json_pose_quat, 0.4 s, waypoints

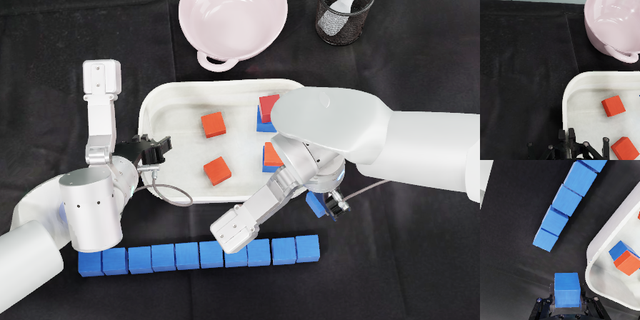R 406 -109 104, 7 -13 -99, 86 51 0, 29. L 515 139 67, 64 -14 -76, -4 -99 15, 4. Camera 91 22 1110, 35 -2 -94, -6 -100 0
{"right": {"position": [0.406, -0.109, 0.104], "rotation": [0.062, 0.494, 0.866, -0.038], "gripper": 0.029}, "left": {"position": [0.515, 0.139, 0.067], "rotation": [0.076, 0.938, 0.008, 0.339], "gripper": 0.004}}

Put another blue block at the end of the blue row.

{"right": {"position": [0.371, -0.125, 0.088], "rotation": [0.058, 0.617, 0.784, -0.046], "gripper": 0.000}, "left": {"rotation": [0.077, 0.937, 0.008, 0.340], "gripper": 0.000}}
